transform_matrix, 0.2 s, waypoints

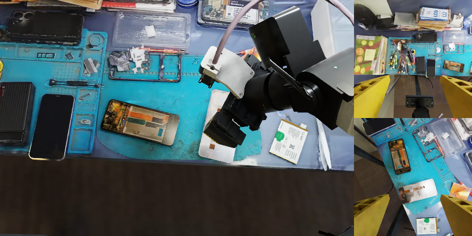R 258 -106 134, 22 43 -87, 89 -45 1, 94. L 273 356 310, 46 0 -89, 1 -100 1, 94. Camera 2 0 702, 37 -4 -93, 2 -100 5
right matrix: 0.395 0.891 0.224 0.258 0.780 -0.455 0.429 -0.106 0.484 0.006 -0.875 0.134; gripper: 0.094
left matrix: 0.889 0.008 0.458 0.273 0.010 -1.000 -0.002 0.356 0.458 0.007 -0.889 0.310; gripper: 0.094

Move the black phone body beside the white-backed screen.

right matrix: 0.279 0.950 0.142 0.249 0.827 -0.313 0.466 -0.067 0.487 -0.012 -0.873 0.089
